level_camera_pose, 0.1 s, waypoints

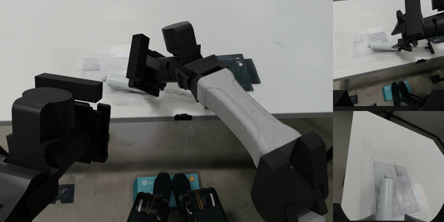R -68 561 493, -80 48 37, 14 -45 88, 52. L -137 484 270, 15 59 79, 98 0 -19, 42. Camera 639, 0 82 57, 100 0 0
R483640373420548537514455588052 L466621317515559579598500481042

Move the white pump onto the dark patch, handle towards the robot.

R483642372421550536513457589051 L466621318516559579598500480042
